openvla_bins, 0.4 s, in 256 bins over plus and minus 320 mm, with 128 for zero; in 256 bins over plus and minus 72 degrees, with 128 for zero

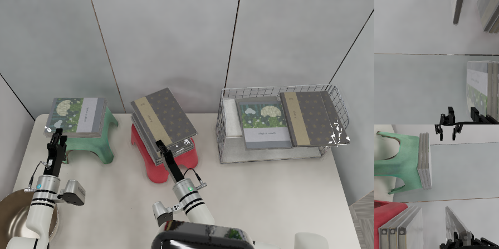R -79 65 899, -47 -73 50, 0 -57 -82, 14. L -379 37 912, -1 -83 55, -1 55 83, 34. Camera 1048, 0 -54 -84

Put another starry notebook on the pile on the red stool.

128 137 140 125 130 127 0 128 128 128 128 128 128 152
